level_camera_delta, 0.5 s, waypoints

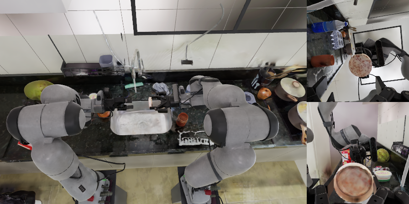R -5 877 542, -99 11 -2, -2 4 100, 71. L -114 894 544, 100 1 7, 2 -99 -15, 88. Camera 1158, 1 85 53, 100 -1 0

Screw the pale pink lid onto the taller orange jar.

R464507502502497508460 L493491499486503498500
